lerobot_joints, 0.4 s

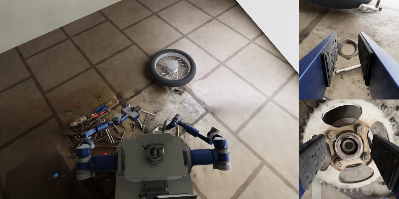R joints -67 75 35 -85 32 73 -20, 327 -106 110, 9 24 -97, 94 -34 1, 51. L joints -115 -74 160 -67 -135 -9 93, 568 93 178, 66 -60 -45, -65 -76 8, 22. Camera -140 31 1600, 49 -3 -87, -6 -100 0
{"right_j1.pos": -66.9, "right_j2.pos": 75.4, "right_j3.pos": 34.7, "right_j4.pos": -85.4, "right_j5.pos": 31.8, "right_j6.pos": 73.5, "right_j7.pos": -20.2, "right_grip.pos": 60, "left_j1.pos": -115.3, "left_j2.pos": -73.8, "left_j3.pos": 159.8, "left_j4.pos": -66.7, "left_j5.pos": -134.7, "left_j6.pos": -9.1, "left_j7.pos": 92.8, "left_grip.pos": 26}

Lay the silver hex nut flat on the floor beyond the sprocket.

{"right_j1.pos": -66.9, "right_j2.pos": 75.4, "right_j3.pos": 34.7, "right_j4.pos": -85.4, "right_j5.pos": 31.8, "right_j6.pos": 73.5, "right_j7.pos": -20.2, "right_grip.pos": 59, "left_j1.pos": -121.6, "left_j2.pos": -78.9, "left_j3.pos": 160.2, "left_j4.pos": -63.6, "left_j5.pos": -116.4, "left_j6.pos": 11.1, "left_j7.pos": 85.1, "left_grip.pos": 0}
